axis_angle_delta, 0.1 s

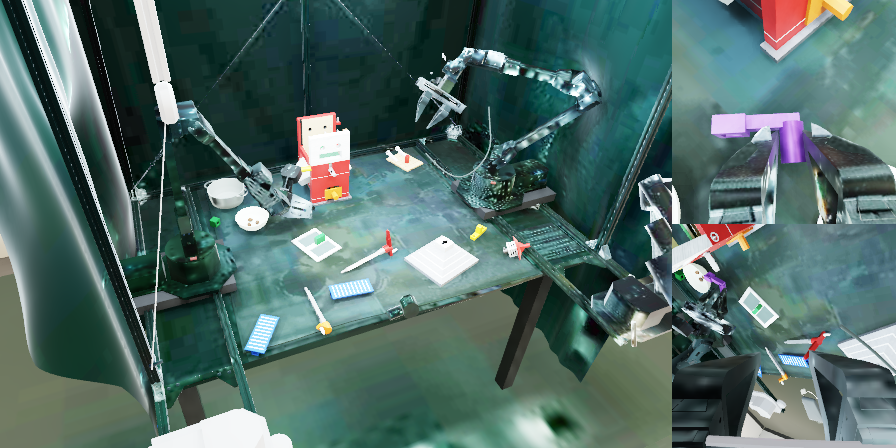R 80 -239 292, -6 59 -80, -49 -72 -50, 33. L 106 143 59, 52 -53 -67, -70 -72 3, 17. Camera -1021 484 936, 73 -30 -62, -38 -93 0

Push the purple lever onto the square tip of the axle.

right position: 0.0 0.0 0.0; gripper: 3.3
left position: -0.5 -3.2 2.0; rotation: -0.69 0.18 0.70 10.6; gripper: 0.0
